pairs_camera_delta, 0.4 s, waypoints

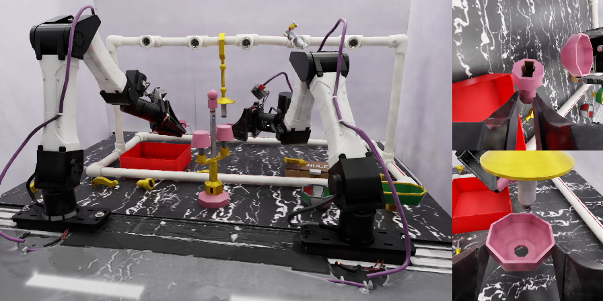R 19 -71 1077, -93 -16 33, 36 -29 89, 76. L -146 -63 1083, 75 28 61, 63 -60 -50, 18. Camera 383, 0 -95 -31

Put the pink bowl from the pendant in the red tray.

R: position x=+27 y=-6 z=-11 rotation rx=+0.4 ry=+1.1 rz=+1.1 grip=-11 | L: position x=-37 y=+22 z=-25 rotation rx=-25.1 ry=-23.6 rz=-2.1 grip=-15
